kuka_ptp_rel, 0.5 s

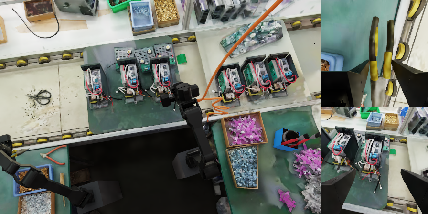R joints 1 70 74 -45 1 -1, 350 -305 353, 75 -1 -66, 1 -100 2, 86. L joints 41 130 114 -67 -9 -52, 340 634 145, 0 20 -98, 100 6 1, 40. Camera -48 -95 1468, 29 -9 -95, -31 -95 0

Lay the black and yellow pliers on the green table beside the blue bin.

R: GRIP(86.0)
L: PTP_REL {A1 1.16, A2 -1.80, A3 -0.56, A4 -1.88, A5 -0.11, A6 -1.95}
L: GRIP(0.0)
